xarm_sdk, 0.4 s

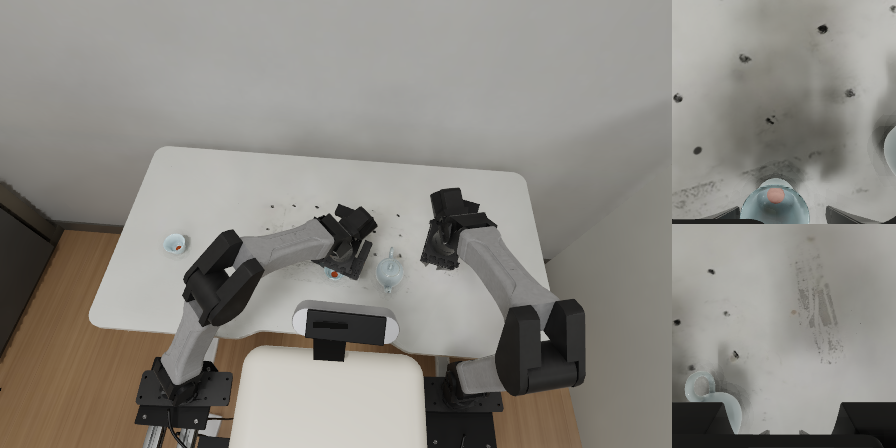R 278 -261 119, 32 -10 -94, -30 -95 0, 25. L 289 -31 45, 30 -12 -95, -39 -92 -1, 74. Camera -95 -11 954, 50 -1 -87, 2 -100 3
right.set_servo_cartesian([278.2, -260.7, 119.5, -179.9, -19.6, -17.7])
right.set_gripper_position(289)
left.set_servo_cartesian([288.9, -31.2, 45.0, -179.5, -18.8, -23.1])
left.set_gripper_position(850)

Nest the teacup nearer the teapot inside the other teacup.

right.set_gripper_position(294)
left.set_servo_cartesian([289.3, -27.2, 41.4, -179.4, -18.7, -23.1])
left.set_gripper_position(503)
